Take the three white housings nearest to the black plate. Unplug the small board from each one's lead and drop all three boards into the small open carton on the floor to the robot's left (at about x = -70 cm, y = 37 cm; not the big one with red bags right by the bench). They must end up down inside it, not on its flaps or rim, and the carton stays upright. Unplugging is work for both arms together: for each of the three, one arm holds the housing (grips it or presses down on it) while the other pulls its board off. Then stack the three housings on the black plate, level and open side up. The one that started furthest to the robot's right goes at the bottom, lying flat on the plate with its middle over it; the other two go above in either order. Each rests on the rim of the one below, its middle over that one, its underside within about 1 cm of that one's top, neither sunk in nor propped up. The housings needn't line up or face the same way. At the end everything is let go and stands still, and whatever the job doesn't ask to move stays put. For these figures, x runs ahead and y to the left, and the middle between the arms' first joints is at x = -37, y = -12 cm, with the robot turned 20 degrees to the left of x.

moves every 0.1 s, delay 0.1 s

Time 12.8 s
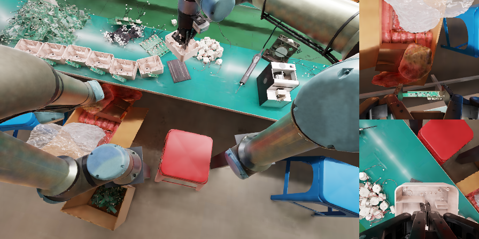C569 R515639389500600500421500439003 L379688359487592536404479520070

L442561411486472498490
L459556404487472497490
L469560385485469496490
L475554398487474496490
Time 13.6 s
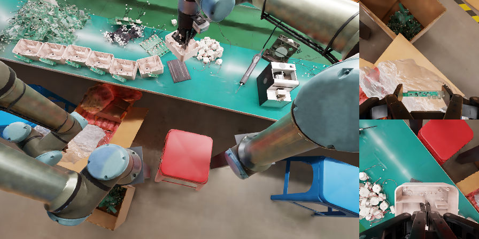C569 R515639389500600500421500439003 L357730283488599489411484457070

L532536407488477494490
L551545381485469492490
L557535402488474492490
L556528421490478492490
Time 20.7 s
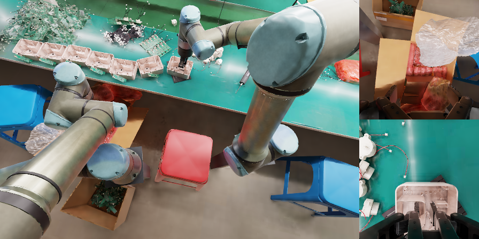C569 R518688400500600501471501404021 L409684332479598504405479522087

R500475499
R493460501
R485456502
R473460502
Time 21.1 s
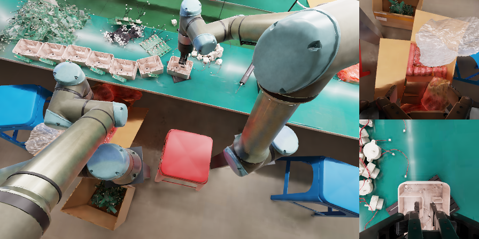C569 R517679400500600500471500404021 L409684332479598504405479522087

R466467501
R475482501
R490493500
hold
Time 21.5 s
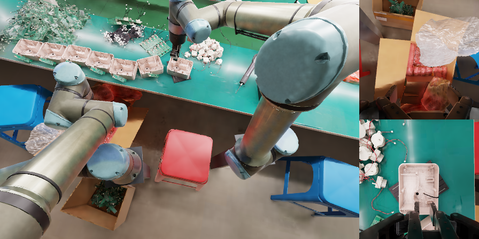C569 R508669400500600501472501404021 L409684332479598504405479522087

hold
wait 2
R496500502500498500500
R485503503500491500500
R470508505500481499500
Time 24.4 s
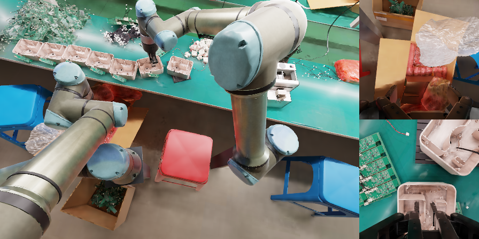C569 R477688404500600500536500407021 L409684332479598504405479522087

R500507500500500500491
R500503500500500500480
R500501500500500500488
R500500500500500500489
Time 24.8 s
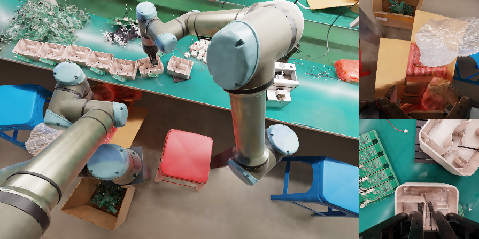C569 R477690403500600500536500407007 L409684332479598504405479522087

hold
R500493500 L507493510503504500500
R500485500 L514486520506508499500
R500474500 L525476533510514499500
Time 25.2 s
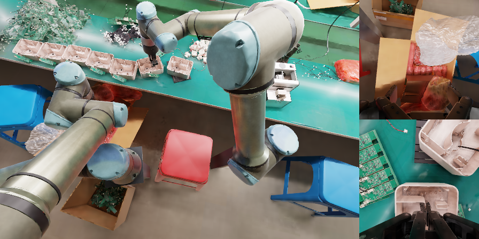C569 R477689403500600500536500407003 L411683334479598507405478524087

R500469501 L530471537512516499500
R501468500500505500498 L534470538513516499500
R502470499500509500498 L531472535513515498500
R503473498500516500498 L529476531512513498500
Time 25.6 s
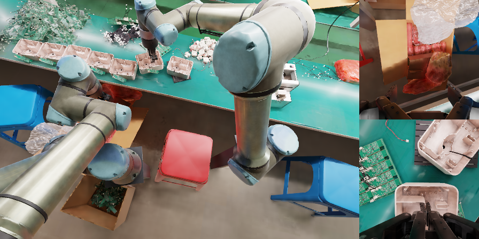C569 R477679403501600500533499406003 L422673347484596524411475538087

R504475497500519501498 L527477528511513498500
R505477497500522501498 L526478525510512499500
R506477496500522500498 L526478524510512499500
R506478495500522500498 L527478524511512499500
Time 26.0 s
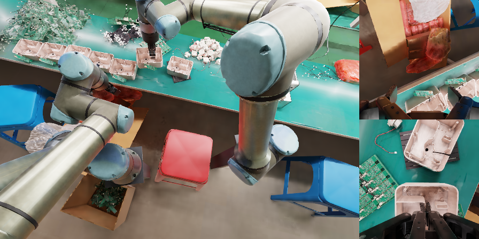C569 R479671402500600499509499400003 L432665357491591540418471549087

R506477496501522500498 L527479524511512498500
R506477496501522500498 L527479523512512498500
R507478495500522500498 L527480521511512498500
R507478495500522500498 L528479521511513498500
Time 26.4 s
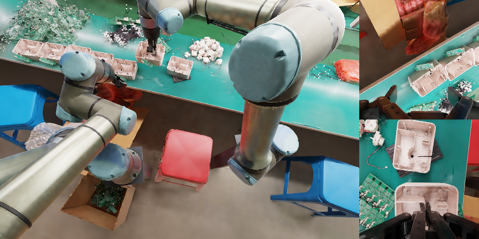C569 R481663400500600500481500402003 L442657366500585553425465556087

R506476496500522501498 L528480521511513498500
R506477496500522500498 L529479521512513498500
R506477496500522500498 L529479520512513498500
R506477496500522500498 L529480520512513498500
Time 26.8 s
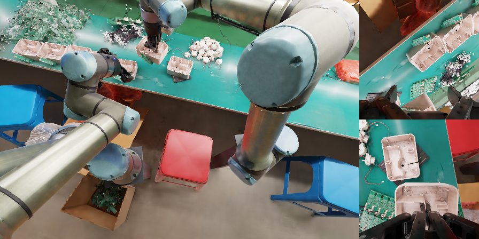C569 R483656398500600499455500411003 L452649373512576564434458562087

R506477496501522500498 L529480520512513498500
R506476496501522500498 L530479519513513498500
R506477496501522500498 L530479519513514498500
R504480496500518501498 L525483515509510499500
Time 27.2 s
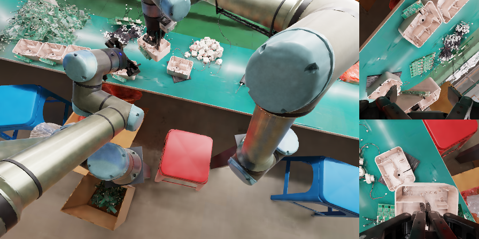C569 R485648397501600500432500427003 L463641381525564572443449565087

R503485497500514501498 L518487512504505500500
R502491499500507500498 L509493505
R501495500500503500498 L503497503
R501498501
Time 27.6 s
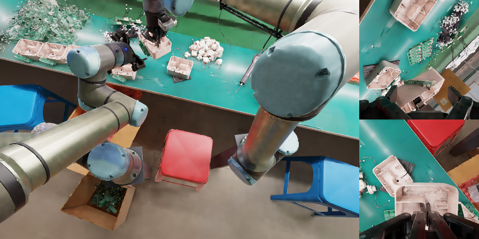C569 R486644396500600500421500439003 L469637384531560574448446566087

hold
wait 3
L501504503
L503508506501500500500
L504511510
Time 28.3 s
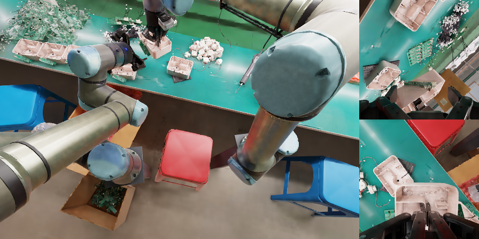C569 R486644396500600500421500439003 L469638385531560574447446565087

L504512510501500501500
L504512510
L504510510
L504508510
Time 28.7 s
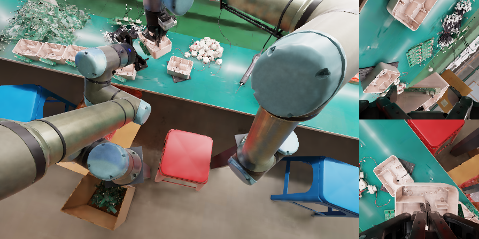C569 R486644396500600500421500439003 L471642389530559575448445565087

L504507509
L503504506501500500494
L502503504501500500494
L501501502501500500460
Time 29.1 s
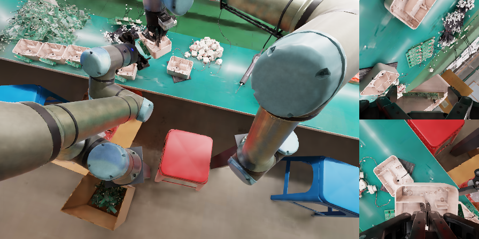C569 R486644396500600500421500439003 L472644392530559575448444565084

L500501500500501500460
L500499499500501500460
L500500499500500500460
L498500499500500500460
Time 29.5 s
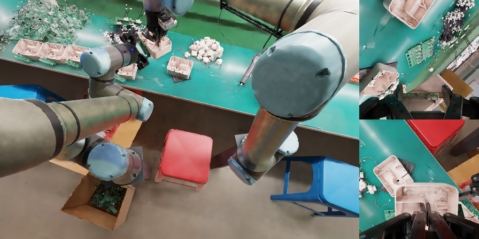C569 R486644396500600500421500439003 L472644392531559575448444565070

L497500498500500500460
L493500495
L491500494
L485494489
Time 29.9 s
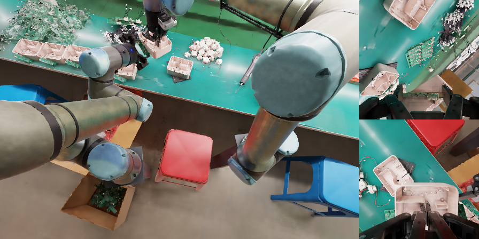C569 R486644396500600500421500439003 L471644391531559575448444565070

L482488486
L477482482
L476482481
L484488487
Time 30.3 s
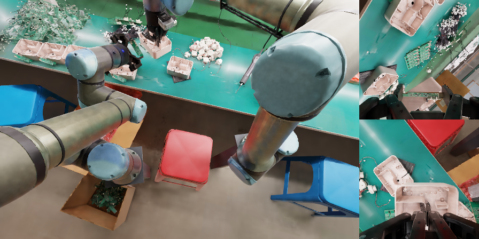C569 R486644396500600500421500439003 L464640386530559575448444565070

L493495494
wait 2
L497503500499499500490
L487509502498496500490
L471518505495491501490
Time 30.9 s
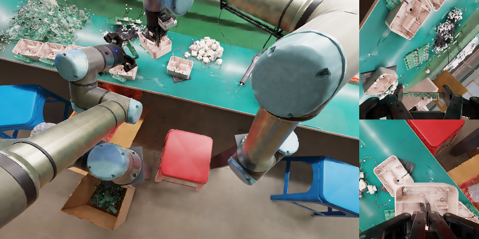C569 R486644396500600500421500439003 L460638384530559575448444565070

L453528506493486502490
L438537504490482502490
L424546499489478502490
L412552491487474501490
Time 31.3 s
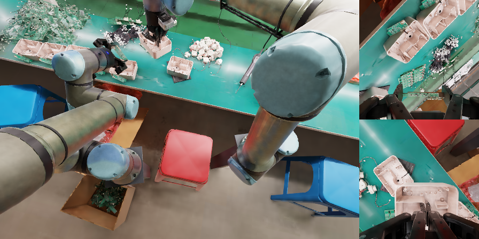C569 R486644396500600500421500439003 L443649385515567573438449559070

L401559480485471501490
L394565465484468500490
L391570449483466499490
L392572432482464498490
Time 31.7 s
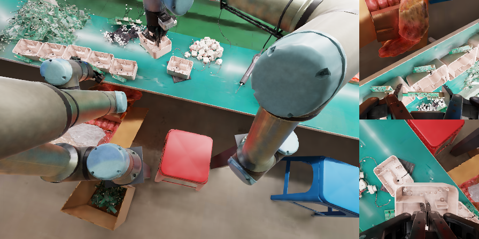C569 R486644396500600500421500439003 L407671376489580559419458541070

L397574413481463497490
L407575397481462496490
L422575382481461494490
L455547422488475496490
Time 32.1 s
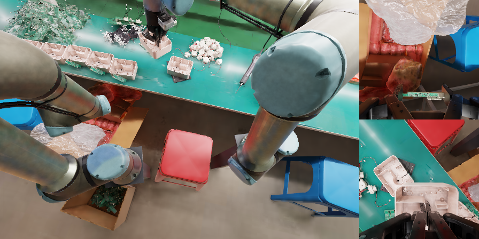C569 R486644396500600500421500439003 L370699343472591529405468507070

L467544415488476495490
L475549399487473494490
L479543411489476494490
L492540412490477494490
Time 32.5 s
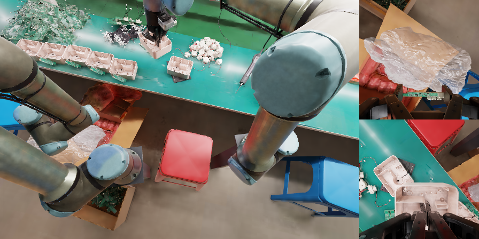C569 R486644396500600500421500439003 L357717308473596502406474479070

L503542402489475493490
L516556368485466490490
L531549381487468490490
L541543393489471490490
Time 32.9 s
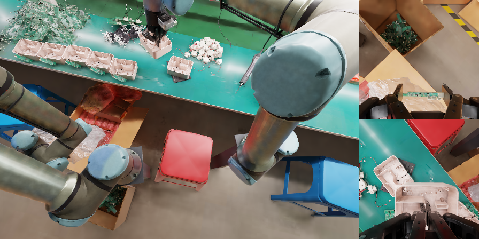C569 R486644396500600500421500439003 L360734270486597480415478451070

L548537407490474490490
L550531422491477490490
L549525438493480492490
L543519453495484493490
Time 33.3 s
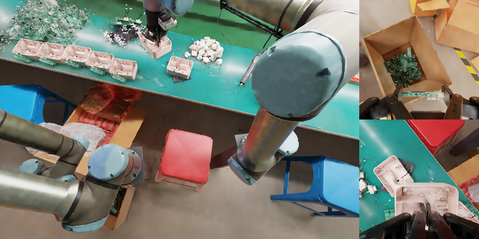C569 R486644396500600500421500439003 L377747237507594467433480429070

L534513468497489495490
L521508481498493497490
L509504492499497499490
L502501498
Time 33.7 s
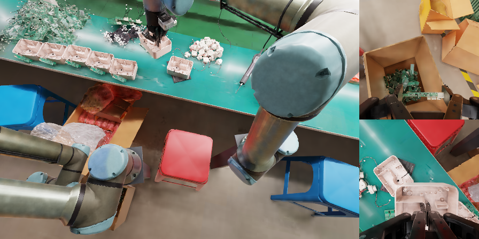C569 R486644396500600500421500439003 L388752226517592465442481421070

hold
hold
hold
L500499500500500500518
L500499500500500500518
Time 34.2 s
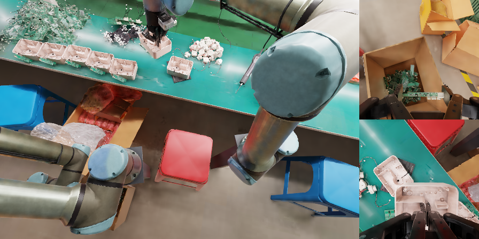C569 R486644396500600500421500439003 L389752225517592465442481421070

L500498500500500500518
L500498499500500500512
L498491511499504500500
L496485523498508500500
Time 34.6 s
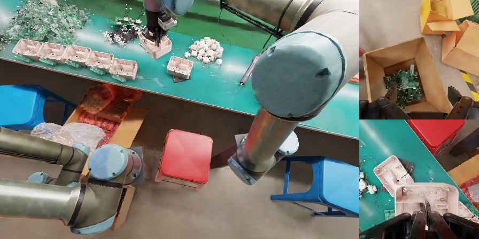C569 R486644396500600500421500439003 L388751226517592465442480421088

L494475541498514500500
L493471548498516500500
L494467554498518500500
L495468554498517500500
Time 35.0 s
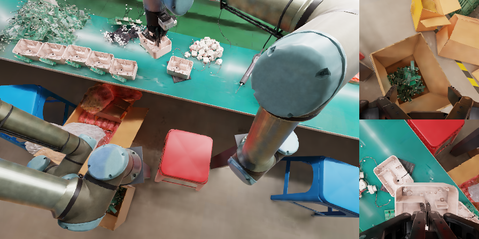C569 R486644396500600500421500439003 L386742240511591460429478433088

L498467555500517500500
L499467555501517500500
L502467555502517500500
L503468555502517501500
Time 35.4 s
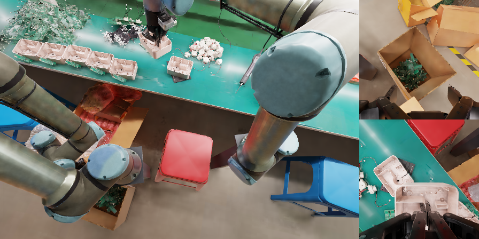C569 R486644396500600500421500439003 L385730260501591458416478450088

L506468555503517501500
L507468554504518501500
L510468554505518500500
L512467554505517500500
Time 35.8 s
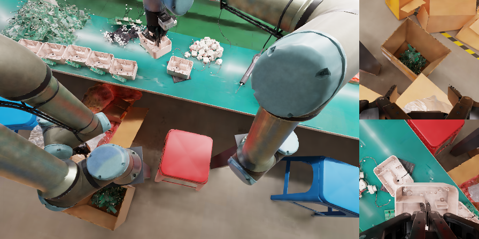C569 R486644396500600500421500439003 L387718280491592462407479469088

L515467554506517500500
L516467554507517501500
L519468552508518500500
L520468552509517500500
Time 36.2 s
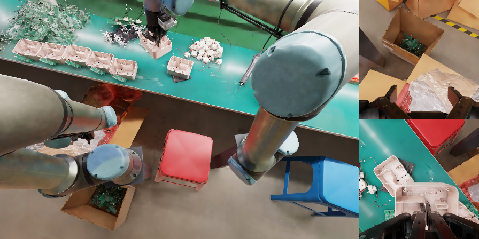C569 R486644396500600500421500439003 L392706299484595472403480488088

L523468551510517500500
L525467551510517500500
L527467549511518500500
L528467548511518499500
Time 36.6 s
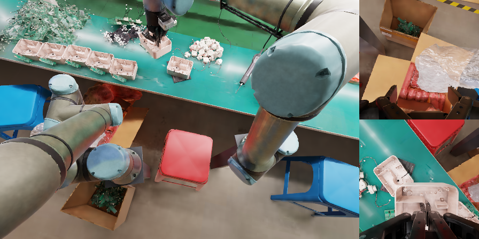C569 R486644396500600500421500439003 L401694318479597488402480507088

L525474538510515499500
L520479530507511499500
L511490515504505500500
L505495507
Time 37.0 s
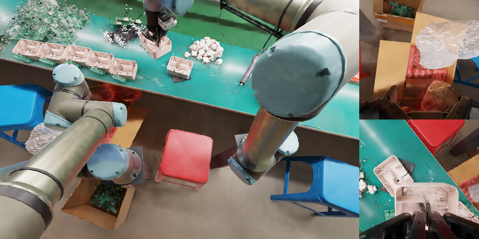C569 R486644396500600500421500439003 L409685331479598503405479522088

hold
hold
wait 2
R506507502500499500498
R524524508500495500498
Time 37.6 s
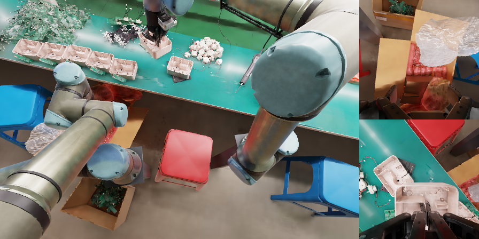C569 R486644396500600500421500438003 L409685332479598504405479522088

R547547513499490500498
R566561513499486501498
R571564506499485501498
R564554499500487502498
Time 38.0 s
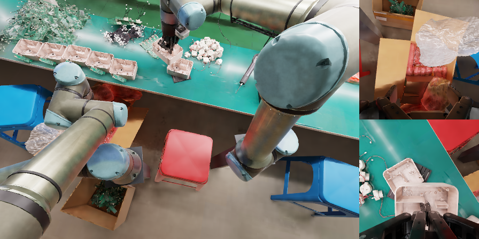C569 R503661400500600499430499429003 L409685332479598504405479522088

R544536496500491501498
R520515498500496501498
R505503500
hold
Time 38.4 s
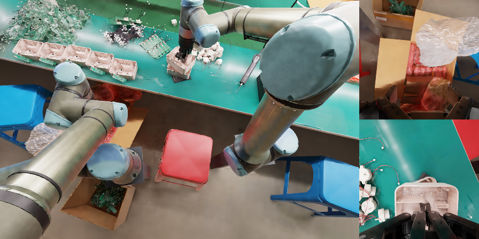C569 R518673399499600498438498422003 L409685332479598504405479522088

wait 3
R500504500
R500509500
R500512499
R501511499
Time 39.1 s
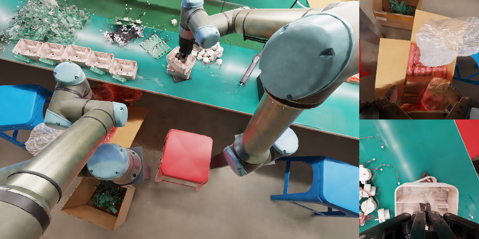C569 R518675399499600499437498422003 L409685332479598504405479522088

R501508499
R500506500
R500504499500500500518
R500503499500500500518
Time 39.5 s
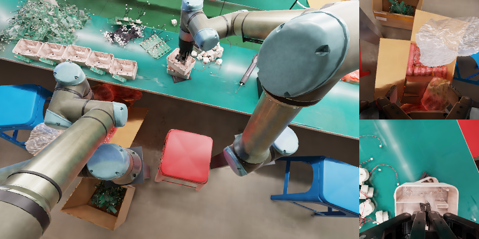C569 R518677399499600499437498422003 L409685332479598504405479522088

R500501499500500500518
hold
R500488500
R500475500
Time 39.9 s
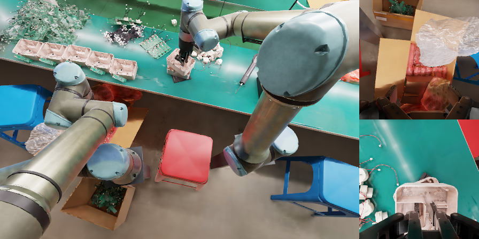C569 R518677399499600498437498422021 L409685332479598504405479522087

R493461500
R486457499
R473461499
R466468498
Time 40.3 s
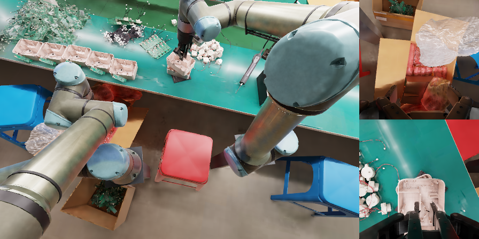C569 R515664399499600498437498422021 L409685332479598504405479522087

R475483499
R490495499
hold
hold
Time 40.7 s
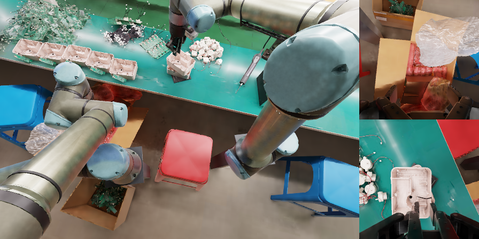C569 R507658399498600499437498422021 L409685332479598504405479522087

R492502502500498499500
R469506507500492499500
R437513511500484499500
R408522510500476500500
R391531503501473500500
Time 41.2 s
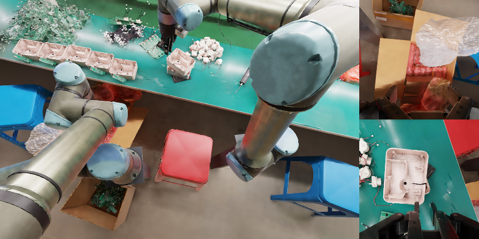C569 R493661401499600499448499415021 L409685332479598504405479522087

R385538492501471500500
R393542482501474499500
R412538478500478499500
R443527482500486499500
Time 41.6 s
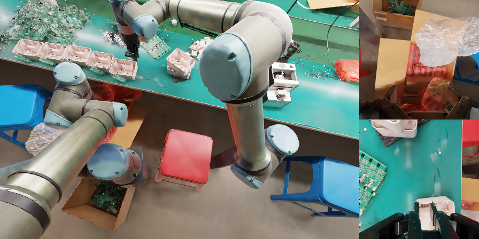C569 R453674398500600500480500402021 L409685332479598504405479522087

R474513491500493500500
R494504497
hold
hold
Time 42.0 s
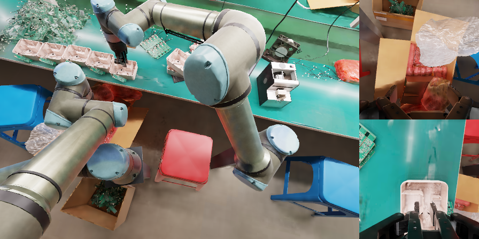C569 R443679395500600500489500401021 L409685332479598504405479522087

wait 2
R501506500
R501511502
R501515502
R501517501
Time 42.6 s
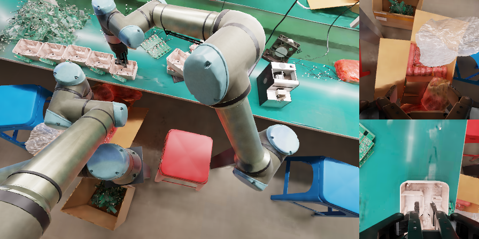C569 R443681395500600500489500401021 L409685332479598504405479522087

R500517499
R500517500
R500516500
R501515500
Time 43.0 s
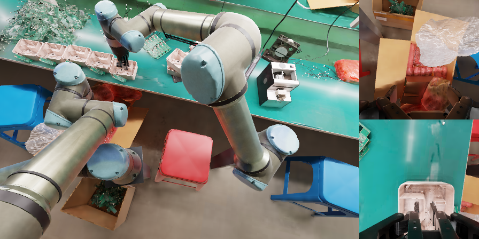C569 R443686396500600500489500401021 L409685332479598504405479522087

R501511499500501499491
R501508500500501499491
R500504500500500499480
R499502500500500500488
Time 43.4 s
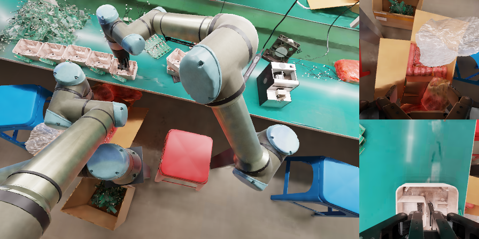C569 R443690395500600500488500401011 L409685332479598504405479522087

R499501500500500500489
R500501499
R500494499 L507493510503504499500
R500486499 L514486519506508499500
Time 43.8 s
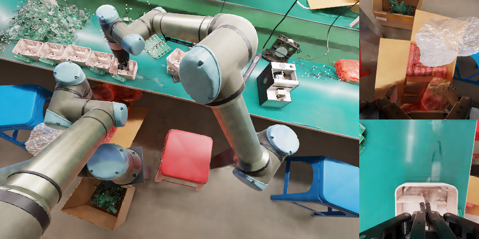C569 R443690396500600500488500401003 L410684332479598504405479523087

R500475499 L525475533510514499500
R499468501 L531471538512516499500
R505466501500503501498 L535468541514517499500
R511466501500506501498 L535469539515516498500
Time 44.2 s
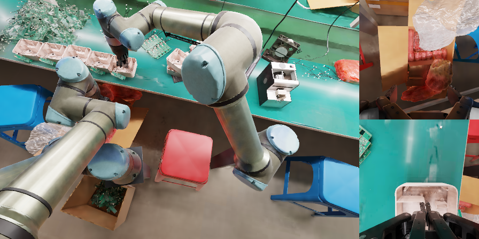C569 R443682395501600500488500401003 L419676343482597519410476535087

R523467501500512500498 L535469537515516498500
R530469501500516500498 L536469536515517498500
R535470501501519500498 L536470534514517498500
R536470501501519500498 L536470533515517498500
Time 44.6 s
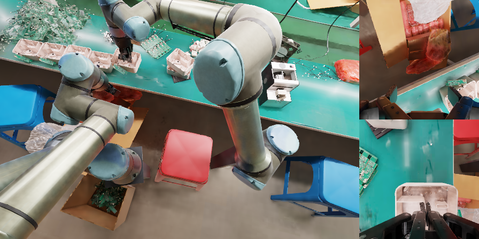C569 R451671395500600499473500404003 L432665357491591540418471549087

R535470501501519500498 L536471531515516498500
R536470501500519500498 L537472529515516498500
R535471501500518500498 L536474527514516497500
R534472501500518500498 L536474527514516497500
